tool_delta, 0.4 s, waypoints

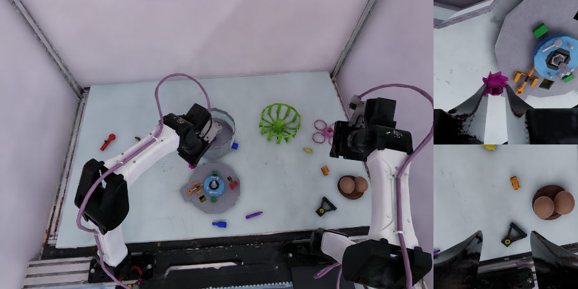R 364 708 368, 8 86 50, 99 0 -16, 51. L -91 818 397, 16 96 21, 75 1 -66, 16. Camera 923, -1 87 49, 100 1 0

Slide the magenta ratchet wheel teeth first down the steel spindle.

R500500500500500500501 L515588469490501532484
